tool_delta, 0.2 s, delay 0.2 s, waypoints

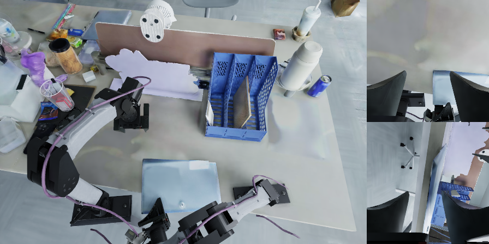R -107 883 132, -35 27 90, -12 -96 24, 62. L -209 749 404, -2 96 30, 100 1 4, 83. Camera 874, -1 86 50, 100 2 0

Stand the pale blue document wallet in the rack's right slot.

R499510502499500500501 L520466470498503507501
